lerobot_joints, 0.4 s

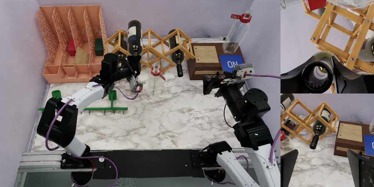R joints 13 30 48 -18 1 0, 246 -249 339, 98 22 0, 22 -98 0, 86. L joints -27 90 56 16 31 108, 415 44 222, 52 -81 -27, 0 31 -95, 29. Camera -170 42 941, 49 -1 -87, -1 -100 0
{"right_j1.pos": 12.7, "right_j2.pos": 30.4, "right_j3.pos": 48.4, "right_j4.pos": -17.8, "right_j5.pos": 1.4, "right_j6.pos": 0.1, "right_grip.pos": 99, "left_j1.pos": -26.9, "left_j2.pos": 90.1, "left_j3.pos": 55.9, "left_j4.pos": 16.5, "left_j5.pos": 31.0, "left_j6.pos": 108.4, "left_grip.pos": 34}

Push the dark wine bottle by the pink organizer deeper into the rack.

{"right_j1.pos": 12.7, "right_j2.pos": 30.4, "right_j3.pos": 48.4, "right_j4.pos": -17.8, "right_j5.pos": 1.4, "right_j6.pos": 0.1, "right_grip.pos": 100, "left_j1.pos": -25.8, "left_j2.pos": 91.2, "left_j3.pos": 59.7, "left_j4.pos": 20.4, "left_j5.pos": 32.3, "left_j6.pos": 110.2, "left_grip.pos": 0}
